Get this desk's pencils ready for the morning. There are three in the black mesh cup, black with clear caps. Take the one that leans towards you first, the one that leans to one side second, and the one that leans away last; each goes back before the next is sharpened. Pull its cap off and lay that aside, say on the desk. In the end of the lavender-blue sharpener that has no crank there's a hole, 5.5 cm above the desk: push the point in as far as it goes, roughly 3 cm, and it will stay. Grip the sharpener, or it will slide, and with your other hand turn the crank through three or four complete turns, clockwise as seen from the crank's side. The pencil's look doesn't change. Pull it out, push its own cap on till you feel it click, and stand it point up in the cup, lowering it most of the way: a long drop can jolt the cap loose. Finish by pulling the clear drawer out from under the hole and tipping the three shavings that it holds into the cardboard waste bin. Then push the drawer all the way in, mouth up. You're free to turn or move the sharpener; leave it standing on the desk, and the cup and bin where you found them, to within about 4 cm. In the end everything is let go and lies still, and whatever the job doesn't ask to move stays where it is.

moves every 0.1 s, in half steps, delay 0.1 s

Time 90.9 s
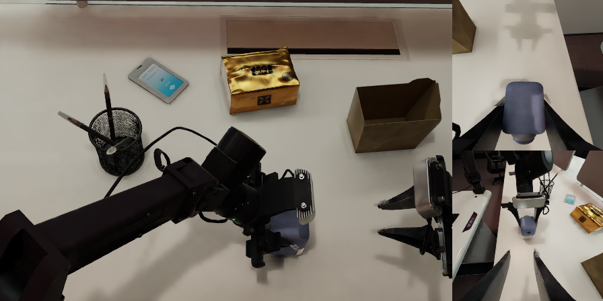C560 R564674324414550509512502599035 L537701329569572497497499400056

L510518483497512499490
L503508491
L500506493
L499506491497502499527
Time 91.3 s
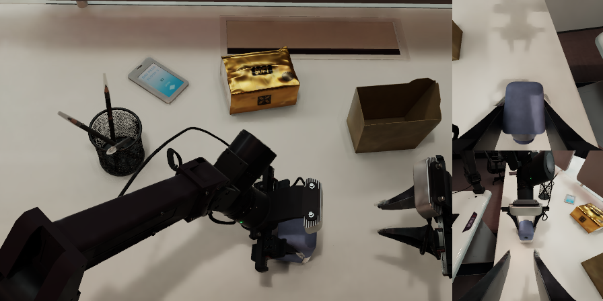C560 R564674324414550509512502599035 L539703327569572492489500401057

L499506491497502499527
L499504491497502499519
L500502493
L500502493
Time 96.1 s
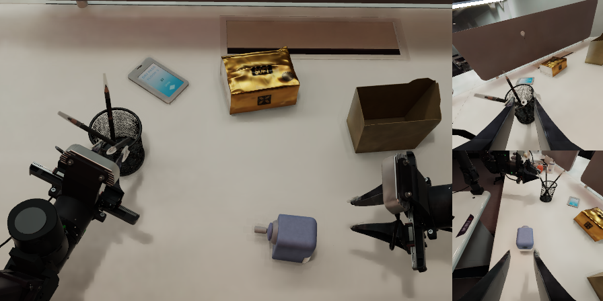C560 R555677326414550508510502599035 L465680353534511593590526464033

L501496502499500498468
L500498500500500500482
L500498500500500500492
L500496500500500500493
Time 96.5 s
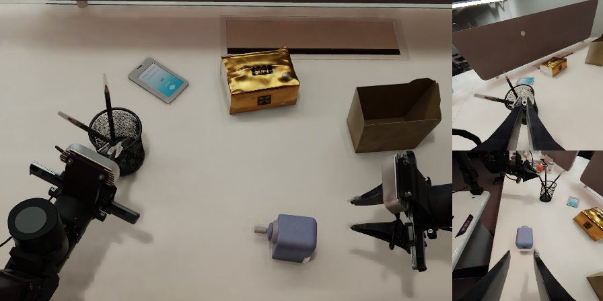C560 R555677327414551508510502599035 L465680353534511593590526464009

L500496500500500500493
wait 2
L499480498497500499493
L498464497493500500493
L498444497490500500493
L494438494484500501493
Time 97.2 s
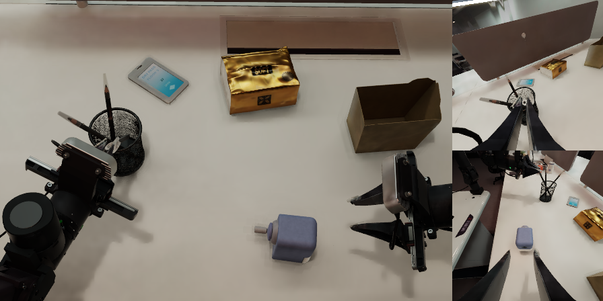C560 R555677327414551508510502599035 L465674353534513593590525464009

L494436494482502502493
L494440494479502502493
L496442493479502502493
L496440493479502502493
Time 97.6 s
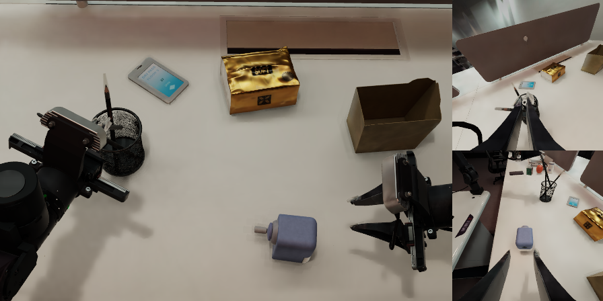C560 R555677327414551508510502599035 L464660353533520592590522462009

L510442493476500492493
L526446492470498484493
L555468489462494468493
L573486490455488455493
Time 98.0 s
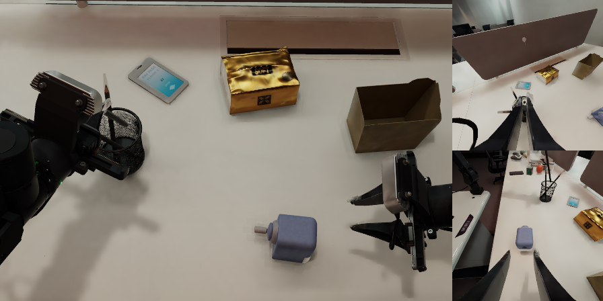C560 R555677327414551508510502599035 L467647352535530589591510460009

L580508487453486448493
L579512488454484446493
L579520488456482445493
L581526484456482445493
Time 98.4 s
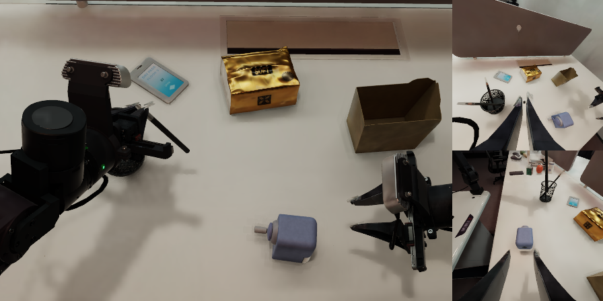C560 R555677327414550508510502599035 L483647349540542581591472470009

L583538480456482445493
L585544479456484445493
L590552476458484444493
L595556472459482443493
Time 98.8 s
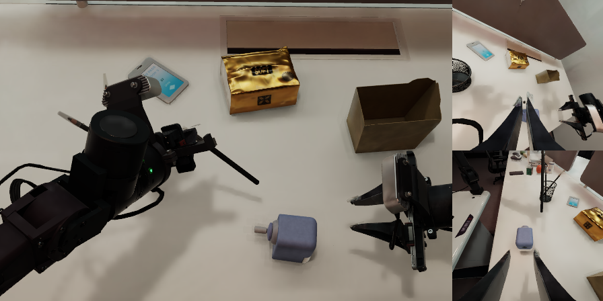C560 R555677327414550508510502599035 L499655345547550573578438491009

L602566465459484443493
L602574462459484446493
L603574459461484446493
L603572457463484448493
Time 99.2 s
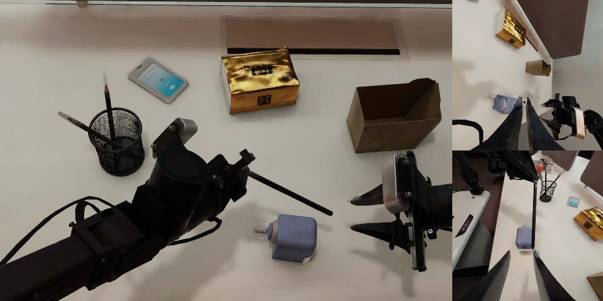C560 R555677327414550508510502599035 L519669337557551565554418517009

L603572457466484450493
L602572458468484452493
L563542475479488469493
L523510494492492484493
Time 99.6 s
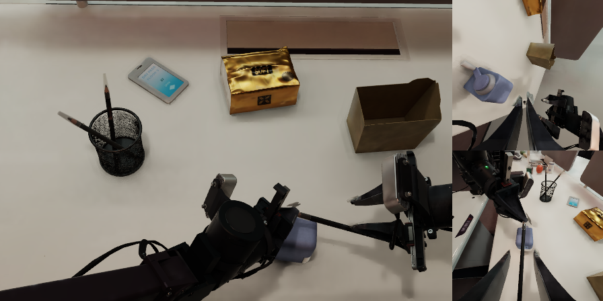C560 R555677327414550508510502599035 L537684328565548559529413540009

L500488510501494494493
L498492508
L499494506
L499494506
